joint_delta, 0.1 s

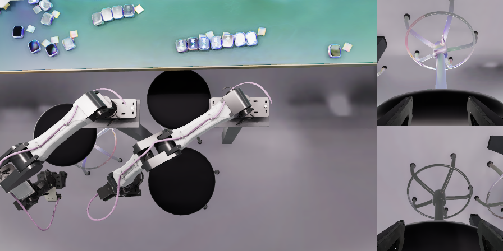R joints 121 185 141 -48 -2 27, -255 186 461, 0 -5 -100, 100 6 0, 68. L joints 133 174 108 -36 14 -46, -227 539 447, 33 0 -94, 0 100 0, 49. Camera -251 -121 1783, 18 6 -98, 0 -100 -6

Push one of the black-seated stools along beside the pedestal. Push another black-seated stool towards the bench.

R515579549539509516499 L494601613446534507499
